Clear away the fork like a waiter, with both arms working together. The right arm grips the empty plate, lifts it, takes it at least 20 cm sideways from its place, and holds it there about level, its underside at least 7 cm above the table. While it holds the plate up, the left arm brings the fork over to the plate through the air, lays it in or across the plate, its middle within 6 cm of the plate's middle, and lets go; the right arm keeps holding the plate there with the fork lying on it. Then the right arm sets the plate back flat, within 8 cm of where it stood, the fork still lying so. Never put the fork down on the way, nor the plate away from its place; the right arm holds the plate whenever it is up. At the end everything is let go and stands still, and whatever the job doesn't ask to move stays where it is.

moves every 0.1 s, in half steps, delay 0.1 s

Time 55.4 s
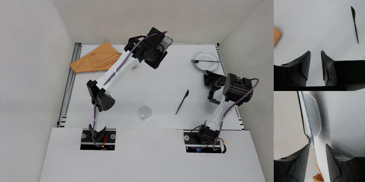C562 R619723404516529594495596472035 L523666380546578544570499429026

R494464462493502502500
R494488473488502504500
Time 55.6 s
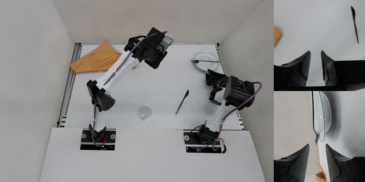C562 R619716401517524595496597476035 L523666380546578544570499429026

R495506477484502505500
R497520484483502507500
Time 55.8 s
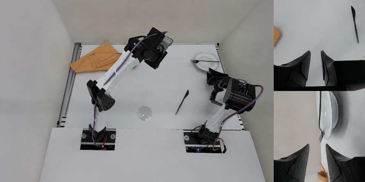C562 R618712400517523596497597477035 L523666380545578543570499429026

R499528485483502507500
R498530487484502505500
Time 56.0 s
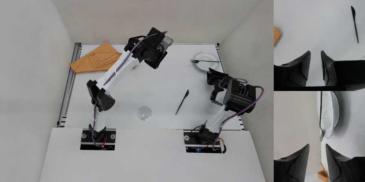C562 R618712400517524596497597476035 L523666380545578543570499429026

R500528487485502506500
R499526489485502506500
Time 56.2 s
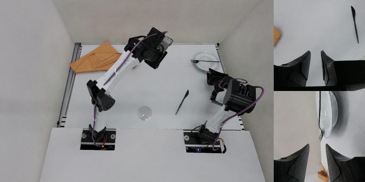C562 R618712399517525595496597476035 L523666380545578543570499429026

R499524489486502504500
R499524489486502504500
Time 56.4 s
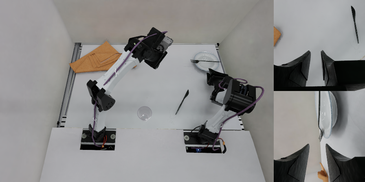C562 R618712399517525595496597475035 L523666380545578543570499429026

R499522491488502504500
R499520491488502504500
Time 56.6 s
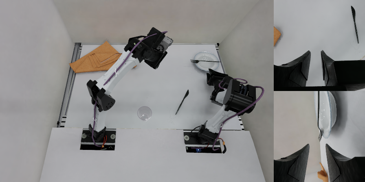C562 R618713399517526595496597475035 L523666380545578543570499429026

R499520491488502504500
R499520491488502504500
R499520491488502504500
R499520491488502504500
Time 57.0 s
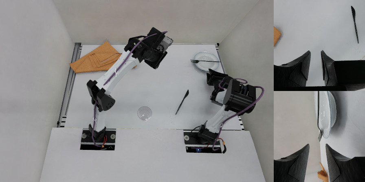C562 R618713399517526595496597474035 L523666380545578543570499429026

R499518491491502503500
R500516494491502503500
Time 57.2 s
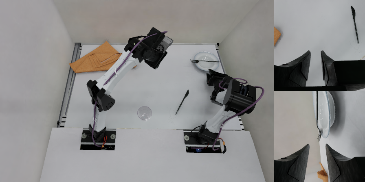C562 R618713399516527595495596473035 L523666380545578543570499429026

R500514494493502502500
R501512496495500503500
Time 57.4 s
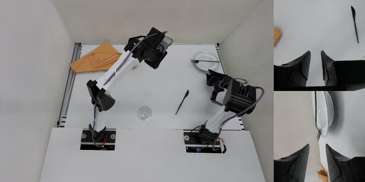C562 R618714398516529594495596472035 L523666380545578543570499429026

R501508498
R501508498
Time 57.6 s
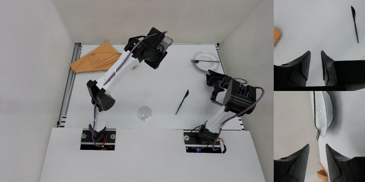C562 R618714398516529594494596471035 L523666380545578543570499429026

R501508498
R501508498
R501508498
R501508498
R501506498
R501506498
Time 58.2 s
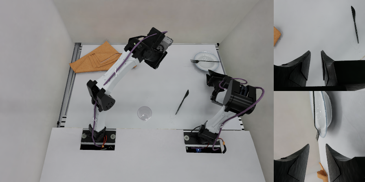C562 R618714398516530594494595471035 L523666380545578543570499429026

R500504500
hold
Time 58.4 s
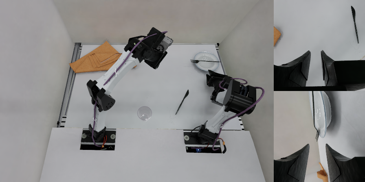C562 R618715398516530594494595471035 L523666380545578543570499429026

hold
hold
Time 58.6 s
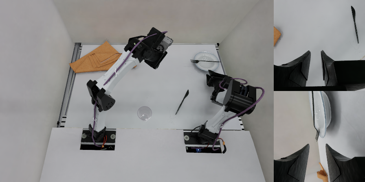C562 R618715398516530594494595470035 L523666380545578543570499429026

hold
hold
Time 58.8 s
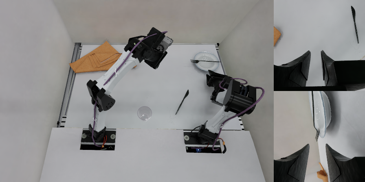C562 R618715398516530594494595470035 L523666380545578543570499429026

hold
hold
